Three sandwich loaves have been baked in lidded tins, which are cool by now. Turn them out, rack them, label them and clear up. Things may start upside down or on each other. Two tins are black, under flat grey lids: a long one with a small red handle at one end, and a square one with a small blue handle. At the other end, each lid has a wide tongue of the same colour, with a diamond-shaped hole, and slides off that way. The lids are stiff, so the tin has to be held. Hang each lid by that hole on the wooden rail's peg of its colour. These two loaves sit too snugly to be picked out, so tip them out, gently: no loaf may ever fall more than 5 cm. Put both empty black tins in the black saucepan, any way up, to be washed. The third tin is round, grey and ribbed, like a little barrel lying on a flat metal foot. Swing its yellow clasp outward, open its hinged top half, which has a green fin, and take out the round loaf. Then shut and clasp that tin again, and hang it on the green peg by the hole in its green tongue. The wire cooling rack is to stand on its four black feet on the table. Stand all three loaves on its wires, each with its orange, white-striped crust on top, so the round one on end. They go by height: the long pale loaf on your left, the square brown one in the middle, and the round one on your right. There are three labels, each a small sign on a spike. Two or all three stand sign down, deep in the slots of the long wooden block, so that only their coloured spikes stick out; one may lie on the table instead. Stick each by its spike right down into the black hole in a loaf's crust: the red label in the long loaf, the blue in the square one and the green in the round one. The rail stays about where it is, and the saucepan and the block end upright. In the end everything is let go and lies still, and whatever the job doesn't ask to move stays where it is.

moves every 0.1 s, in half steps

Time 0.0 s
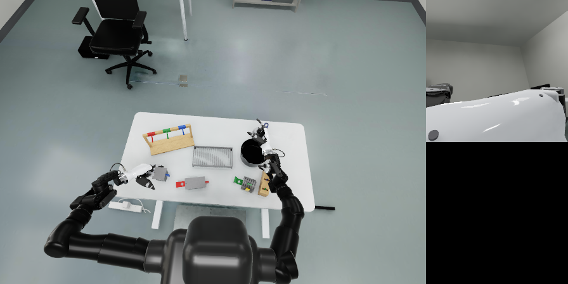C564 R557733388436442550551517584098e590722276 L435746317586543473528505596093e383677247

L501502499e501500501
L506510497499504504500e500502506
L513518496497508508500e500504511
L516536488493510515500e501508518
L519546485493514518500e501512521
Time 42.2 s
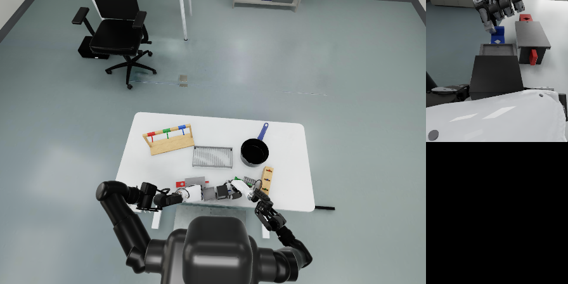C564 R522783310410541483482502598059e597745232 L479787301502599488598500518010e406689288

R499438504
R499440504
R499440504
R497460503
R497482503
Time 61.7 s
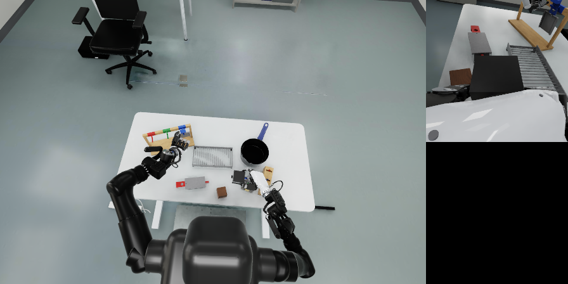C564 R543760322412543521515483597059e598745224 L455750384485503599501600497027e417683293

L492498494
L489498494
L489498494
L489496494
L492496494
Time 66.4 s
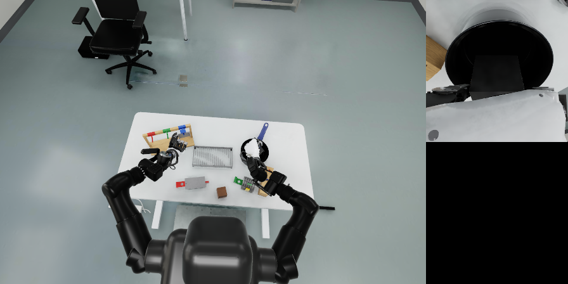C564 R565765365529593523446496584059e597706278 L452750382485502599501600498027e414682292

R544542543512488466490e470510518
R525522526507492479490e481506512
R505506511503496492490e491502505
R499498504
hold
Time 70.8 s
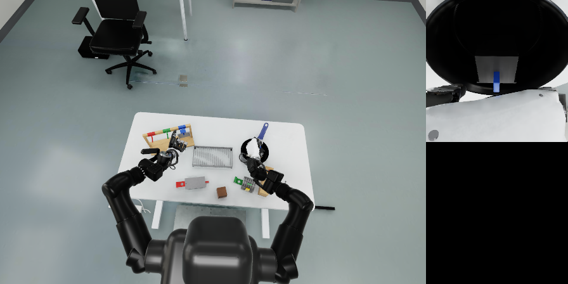C564 R571771371543586530441501581075e592705281 L452750382485502599501600498070e414682292

R501466501
R501466501
R501474501
R501474501
R500470500
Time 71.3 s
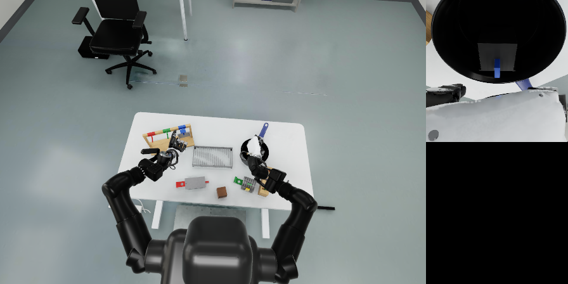C564 R571764371543586530441501581075e594701280 L452750382485502599501600498070e414682292

R500466503
R501466501
R501468501e511492492
R501468501e511494492
R501476499
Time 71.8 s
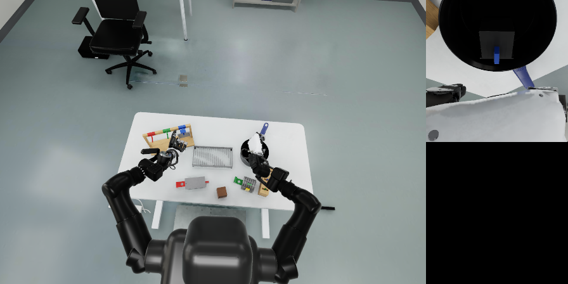C564 R571756371543586530441501581075e596698279 L452750382485502599501600498070e414682292

R500484500
R500482500
R500482500
R501478501
R500480500
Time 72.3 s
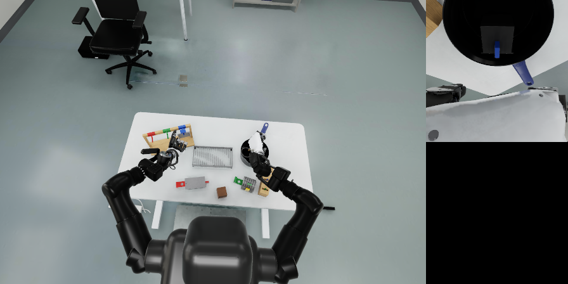C564 R571753371543586530441501581075e597696279 L452750382485502599501600498070e414682292

R500482500
R500484500
R501486501
R501486501
R500488500
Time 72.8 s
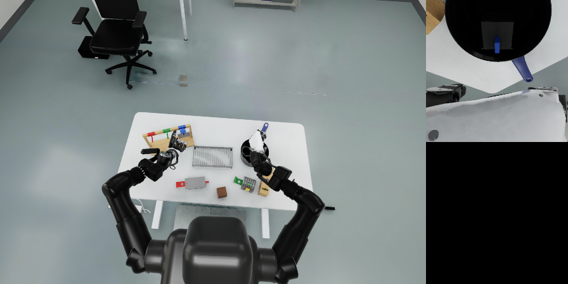C564 R571749371543585530441501581075e597694279 L452750382485502599501600498070e414682292

R500488500
R500488500
R500486500
R500488500
R500488500
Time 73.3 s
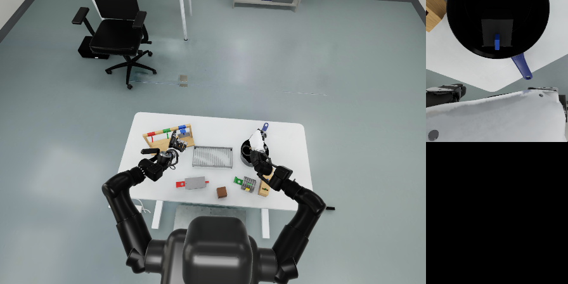C564 R571747371543585530441501581075e597693278 L452750382485502599501600498070e414682292

R500488500
R499488501
R500488500
R500490500
R500492500
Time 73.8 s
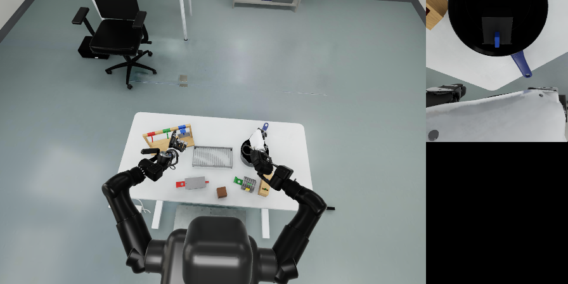C564 R571745371543585530441501581075e598692278 L452750382485502599501600498070e414682292

R500496500
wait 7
L500474500
L500450500
L500434503
L500434503
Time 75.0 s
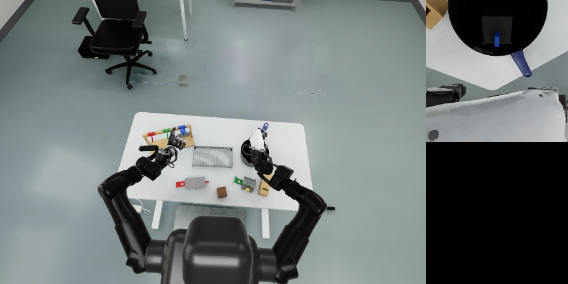C564 R571745371542585530441501581075e598692278 L452741381485503599501600497070e413678290

L501458501
L501484501
hold
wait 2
L499476499
L499450499
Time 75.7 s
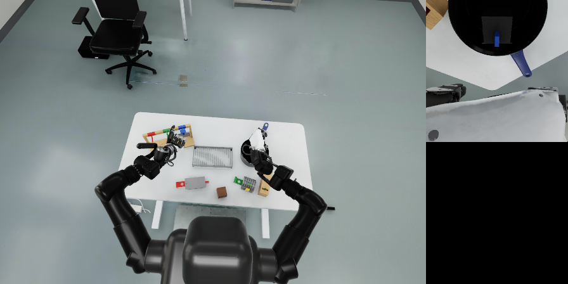C564 R571745371542585530441501581075e598692278 L452735381485503599501600497070e412675289

L500458503
L500482503
hold
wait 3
L504508496499500499500e499506501
L520526483495504491500e490520501
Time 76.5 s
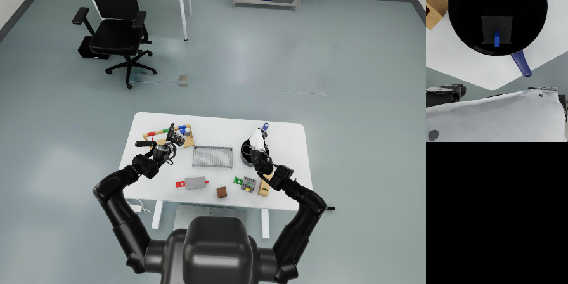C564 R571745371542585530441501581075e598692278 L453732381485503599503600497070e411674287

L537550467490510484500e477540500
L543566453488512479500e468556495
L542570443486512471500e458568488
L538562439486510469500e454576478
L524550438491508470500e451576469
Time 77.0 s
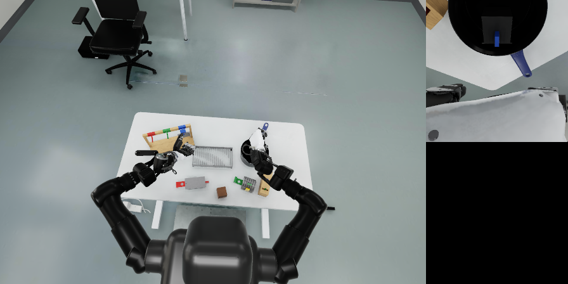C564 R571745371542586530441501581075e598692278 L467741370499511599526596490070e402688285

L512536441495506472500e453572459
L498522449496502473500e456564454
L487512457499500479500e460552453
L481508466502498484500e468540456
L482504473502498490500e477528464
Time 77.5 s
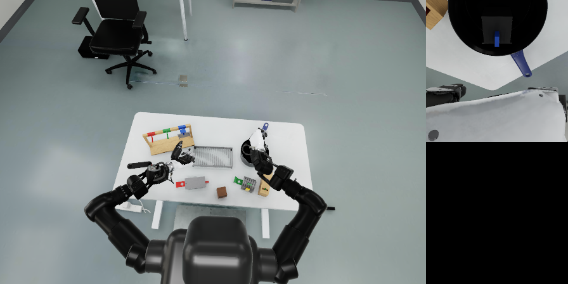C564 R571745371542586530441501581075e598692278 L467740360503508600545589491070e393701275

L486506483500498494500e485518476
L492508491e493508490
L499506496
hold
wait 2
L503502500e500504500
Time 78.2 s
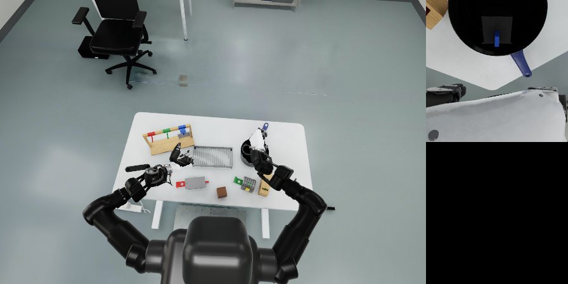C564 R571745371542586530441501581075e598692278 L465741358502508600546588492070e391704272

L506506497501500496500e501518496
L510514496503498492500e502536490
L512530489504496487500e505554485
L509536486505492485500e506566475
L499542482503486483500e509576463
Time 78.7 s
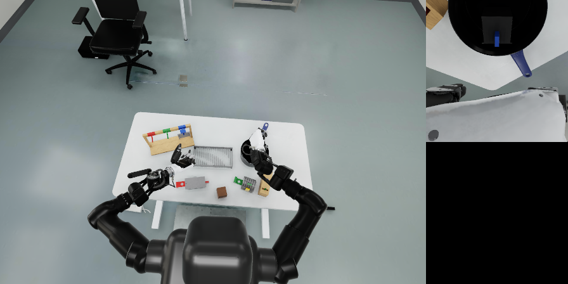C564 R571745371542586530441501581075e598692278 L466743358499501600553585499070e392713269

L485542481505480482500e511582451
L468546478503476480500e511582437
L450546476503472480500e514576425
L434546472503468483500e516568418
L424546470502468487500e519556416
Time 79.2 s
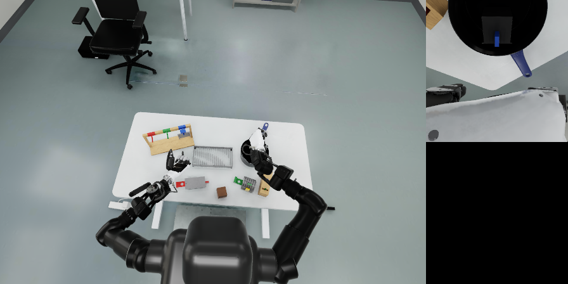C564 R571745371542586530441501581075e598692278 L452749355472493596563574524070e395732252

L421544467500468492500e520544420
L427540467500472494500e518532430
L441530471499478496500e514522445
L466522480497486497500e509512466
L487512490499494499500e506506486
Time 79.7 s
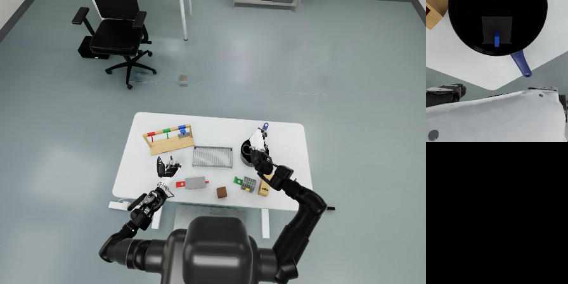C564 R571745371542586530441501581075e598692278 L438755349454493588559572536070e398738238

L497502497
hold
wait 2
R494506497499498504500e501502499
R482526487493498510500e503514497
R462552470487498518500e503530497
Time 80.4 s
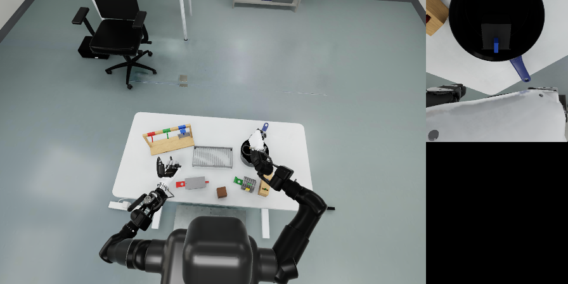C564 R568748370538589528441500581075e598694277 L438755349453493588559572537070e399739238

R443578452480498528500e504544496
R426594438475498538500e506556492
R414598422472498543500e507568485
R406596408469500549500e509576478
R402588398465504556500e508582470
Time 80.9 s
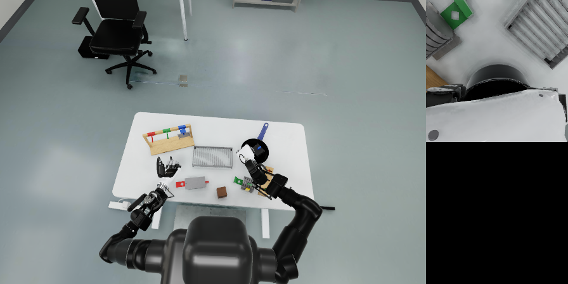C564 R547769351500600505441496581075e600709273 L438755349453493588559572537070e399739238

R403574393463506557500e506584461
R407556392465508559500e505584451
R417538397465512559500e504582441
R430520404465516559500e503578434
R444504415468520556500e500572428
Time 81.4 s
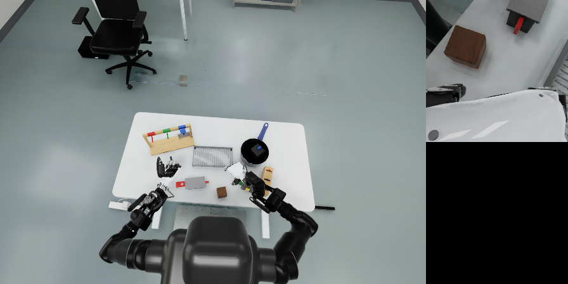C564 R526777326448583479453493588075e601729260 L438755349453493588559572537070e399739238

R459494426469522552500e499564424
R473488437474522548500e497554422
R487484452478524543500e496544424
R498484460479522536500e494534428
R505486468484520529500e494526436
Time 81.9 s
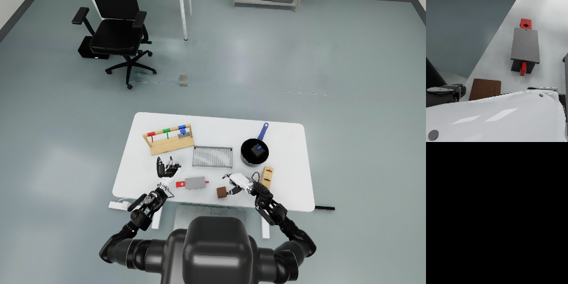C564 R521772314417551479474497596075e601740242 L438755349453493588559572537071e399739238

R508490476487516524500e495518446
R509492483488512517500e495512460
R506496489494508508500e496508476
R500500494e499504487
hold
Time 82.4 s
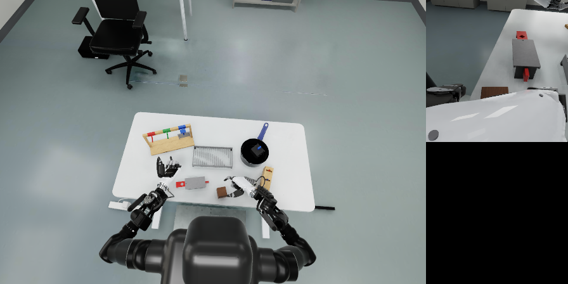C564 R523771311411541483481500598075e600743235 L438755349453493588559572537071e399739238

hold
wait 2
R500516500
R501526499
R500530497
R499518499
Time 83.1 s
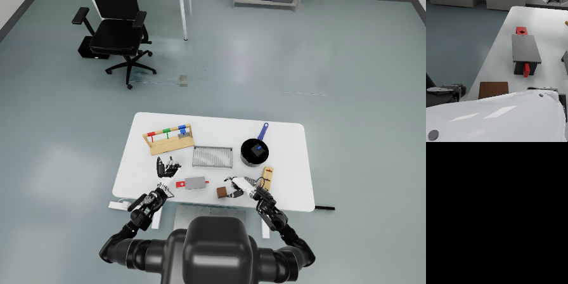C564 R523774311411542483482500598075e599743234 L438755349453493588559572537071e399739238

R499514499
R499514499
R500518497
R500518497
R499518499
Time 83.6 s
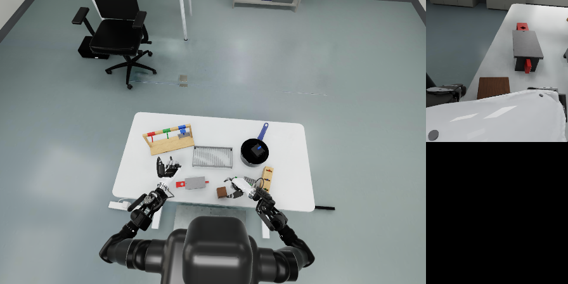C564 R523778311411542483482500598075e599744233 L438755349453493588559572537071e399739238

R499514499
R499508499
R499504499
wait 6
R499514496
R497524494
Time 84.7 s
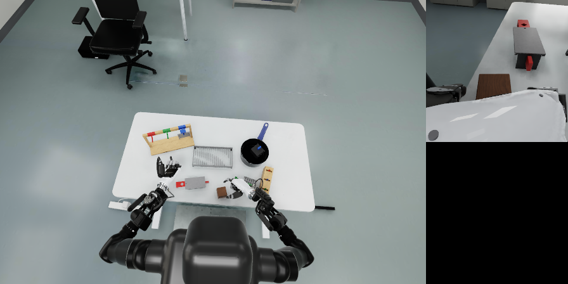C564 R522781311411542483482500598075e598745233 L438755349453493588559572537071e399739238

R497522494
R497518497
R496516499
R496516499
R497512500
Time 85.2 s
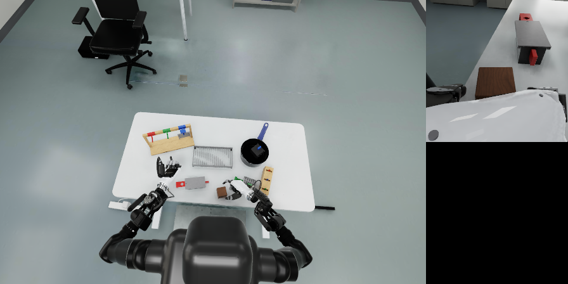C564 R521785310411541483482500598075e597746232 L438755349453493588559572537071e399739238

R499514499
R499514499
R499512499
R497506500499500501460
R499502499499500501460
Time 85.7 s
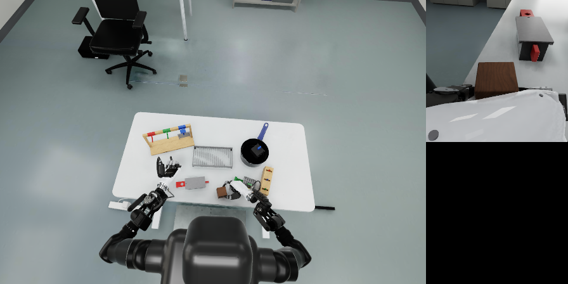C564 R521788310410541483482500598052e596746232 L438755349453493588559572537071e399739238

R500500500500500500460
R500498500500500500460
R500498500500500500460
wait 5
R500486500
R500470500
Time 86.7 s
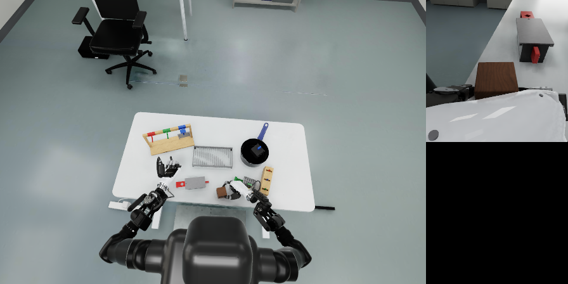C564 R521786309410541483482501598052e597746232 L438755349453493588559572537071e399739238

R501462501
R503462503
R503478503
R501492504
hold
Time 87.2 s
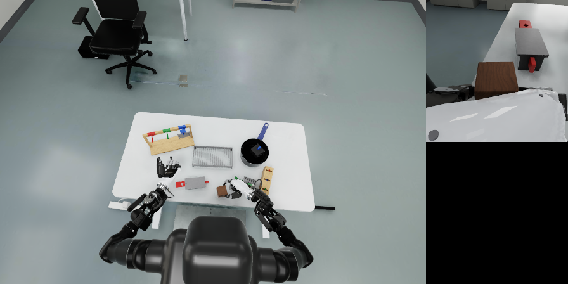C564 R521780310410541483482500598052e598745233 L438755349453493588559572537071e399739238

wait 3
R493488504501500507490e501500501
R477458514504500521490e503498509
R463416525508500540490e505494520
R461384535510500554490e508490528
R472364543514502561490e508488531
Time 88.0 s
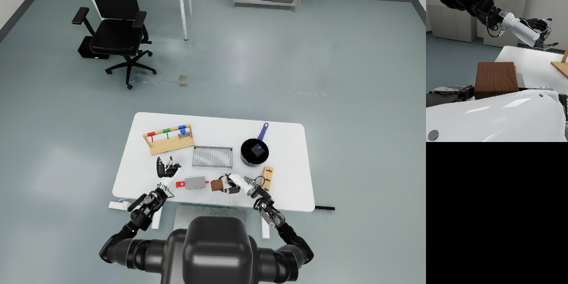C564 R513760315402509485484489598052e599744237 L438755349453493588559572537071e399739238

R491358548516506560490e509486533
R508370545516508551490e506486530
R518396539513508540490e507488524
R514438523507504524490e504492516
R505478509503502509490e501496507
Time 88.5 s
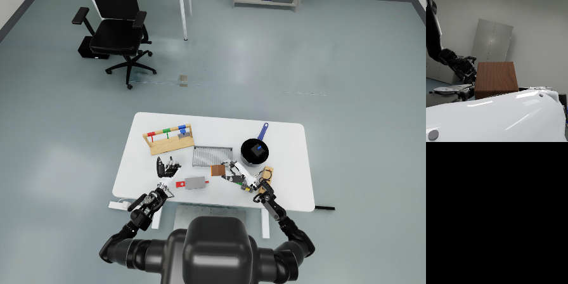C564 R515734324404473489496475597052e600741242 L438755349453493588559572537071e399739238

hold
hold
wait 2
L510498502503502500500e500502503
L534492504511510503500e504502510
L568482504520520506500e505504520
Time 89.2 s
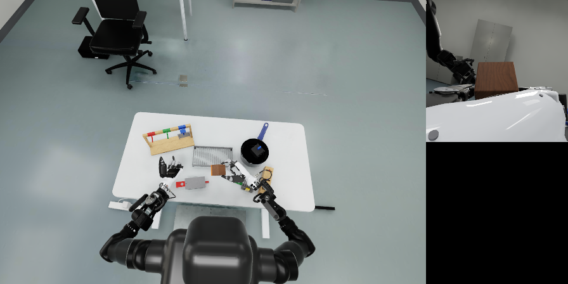C564 R515734325404473490497475597052e600741242 L443754349459488590560571537071e399739239

L599470499530528508500e509506530
L630460486538538508500e512506538
L652458465542548509500e513506543
L662458441544554511500e515504544
L662466414544558511500e515502544
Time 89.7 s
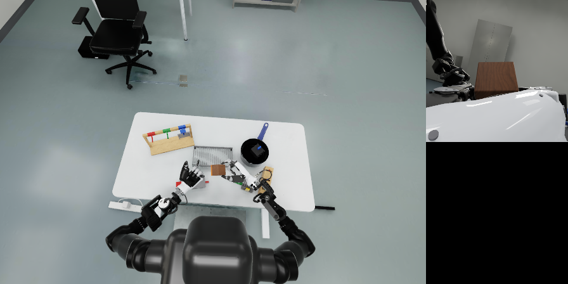C564 R515734325404473490497475597052e600741242 L482745337501453588570563533071e402740248

L646474395542560509500e515500541
L618486395535554508500e513500534
L584496411525542506500e509500527
L546500444515526505500e507498519
L516500482507510502500e503500509
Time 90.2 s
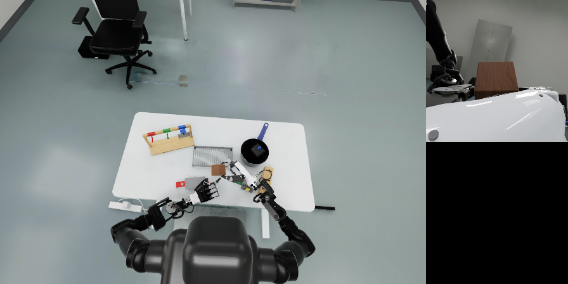C564 R515734325404473490497475597052e600741242 L505743315534435568577561520071e404740255

hold
hold
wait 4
L504488507497498503500
L507476516496498507500
L507472519
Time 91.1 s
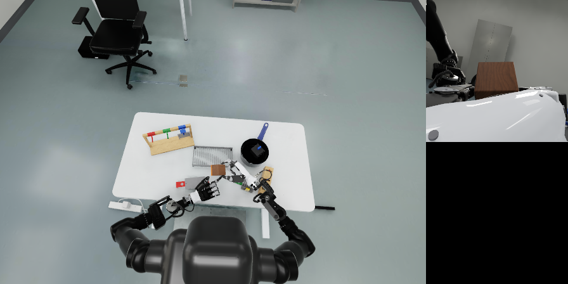C564 R515734325404473490497475597052e600741242 L506740317536437569575563519071e404739256

L508476520
L508482517
L508482514
L504490507500500497460
L503496500500500497460
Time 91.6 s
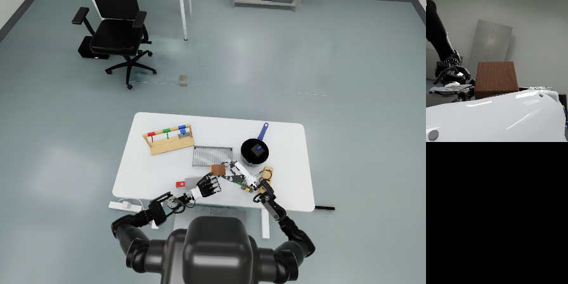C564 R515734325404473490497475597052e600741242 L508736321535436568575563520051e405739259

L501502499500500500460
L500502500499500501460
L500502500499500501460
hold
hold
hold
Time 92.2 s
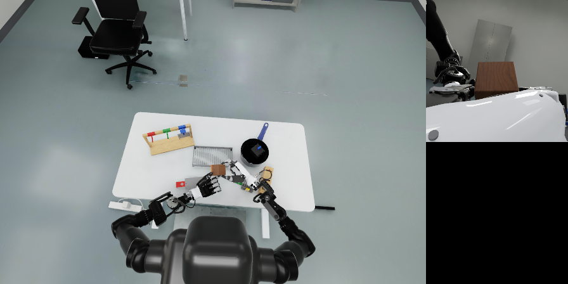C564 R515734325404473490497475597052e600741242 L508736321535436569575563520051e405739259

hold
R500500500500500500527
R500500500501498499527
R500500500501498499518
R501502501500500500506
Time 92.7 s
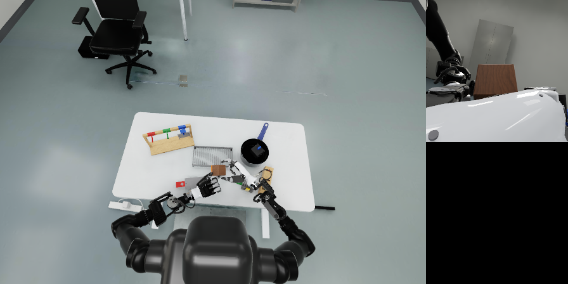C564 R515733324404473489496474597068e600741243 L508737321536437569575564519051e405739259

hold
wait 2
R517506503
R528508503
R531510506
R518506505
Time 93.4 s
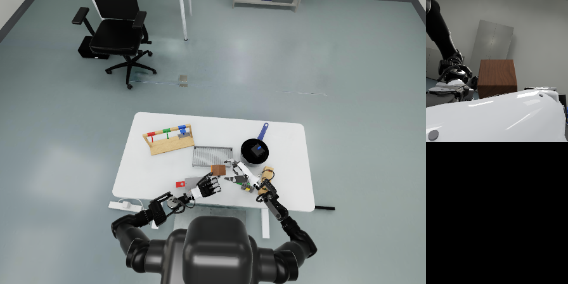C564 R519735325404473489496475597069e602740242 L508737321536437569575563519051e405739259

R517504503
R520502503
R521504505
R518504505
R517504503
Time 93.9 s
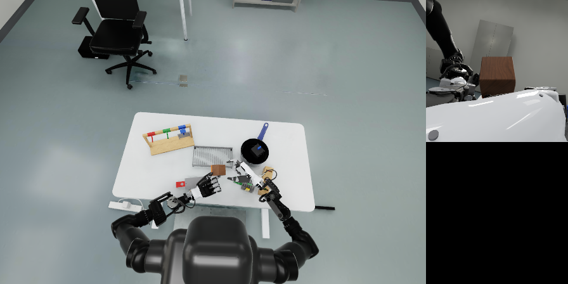C564 R523736325404473489495475597069e603739241 L508737321536437569575563519051e405739259

R517504503
R514502503
R508500503
R503498503
R503498503
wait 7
R513502504500502500500e497504494
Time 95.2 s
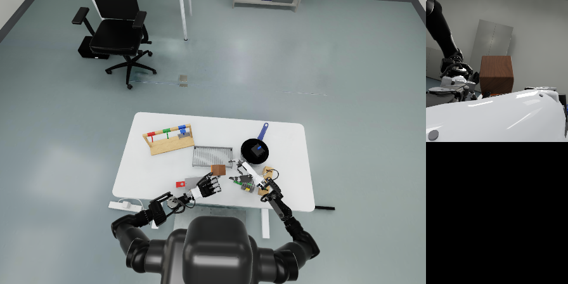C564 R525736326404473489496475597069e603739240 L508737321536437569575563519051e405739259

R544506516499506499500e493512484
R579514527496512501500e488518473
R603522526493516501500e484522466
R599526516491516503500e484520466
R568522507491512503500e488514476
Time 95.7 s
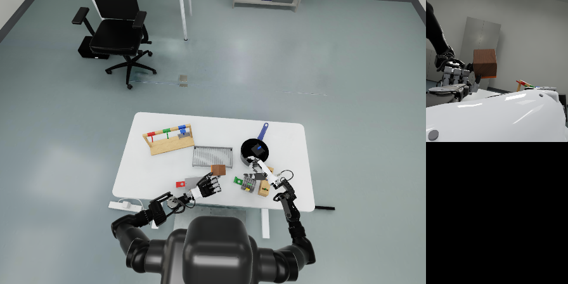C564 R544739331404473499505478597069e601742235 L508737321536437569575563519051e405739259

R527512499496504501500e495506489
R504504499
hold
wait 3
L501500499503500500490e501500501
L506500497506502503490e503500503
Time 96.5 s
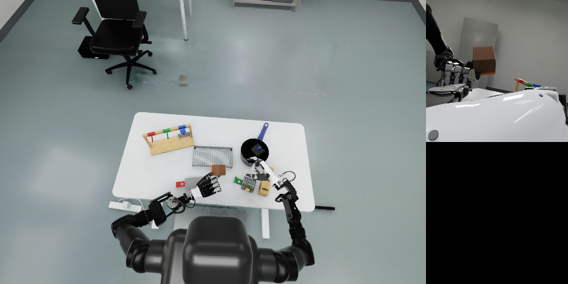C564 R548741331404473501507480598069e600743233 L508736321536436568575563520051e405739260

L510502496511504509490e504500507
L517502495517506512490e505500511
L521502493522508515490e508500514
L526506489528510518490e510498519
L527510491531512520490e511498520
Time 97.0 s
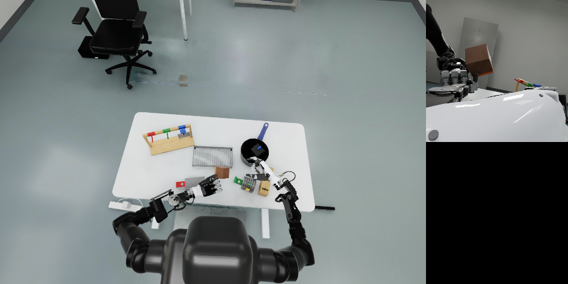C564 R548741331404473501507480598069e600743233 L512737318549429551568568529051e406738263

L530514491535512525490e512496521
L530520494538512528490e514496526
L530528494540514531490e515494527
L528536498543512533490e515492527
L524542505545512535490e516492529
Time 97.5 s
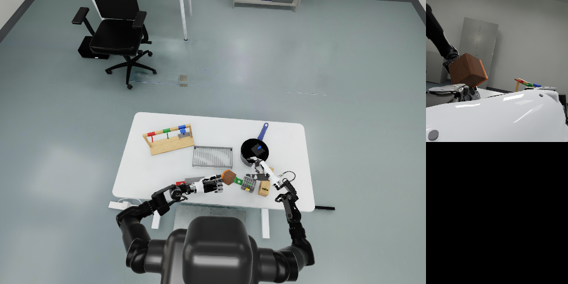C564 R548741331404473501507480598069e600743233 L519745316573434517552570549051e409736269

L521550510545512538490e518490530
L515552519544512540490e518490530
L509556527546512542490e518488530
L501556538547508543490e518486530
L496556545546508545490e519486529
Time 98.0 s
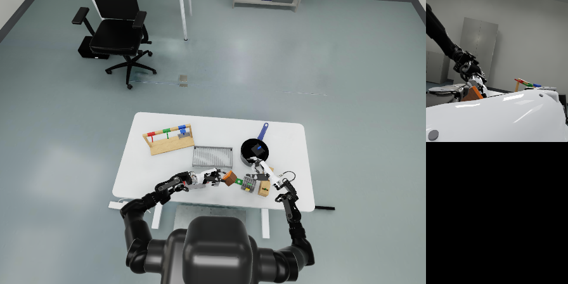C564 R548741331404473501507480598069e600743233 L521761322593467486532560573051e414733276

L488554554544506543490e519486529
L483548563543504542490e519484529
L477544569542504543490e521484527
L472534574542502543490e519484526
L467524576539500540490e518482524
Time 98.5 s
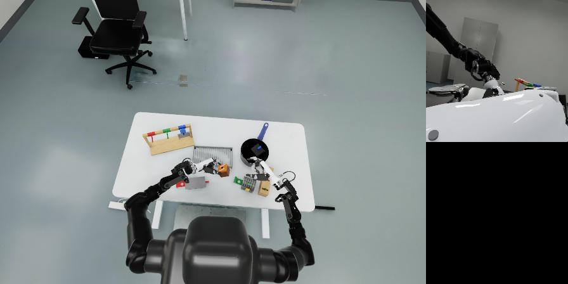C564 R548741331404473501507480598069e600743233 L514773339597515478515536592051e418730282

L466516577536500537490e518482522
L466510574535498536490e518484522
L467502570532498530490e517486517
L469498566529498527490e515486516
L471494559525498526490e514488514
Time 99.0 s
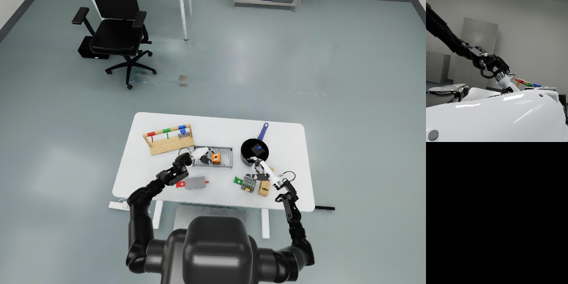C564 R548741331404473501507480598069e600743233 L505776356588546488507513599051e421726286

L475492549521498522490e512490513
L482490539515498516490e510492510
L487492529511498512490e507494507
L494494517507498507490e504496504
L498498507e503498503
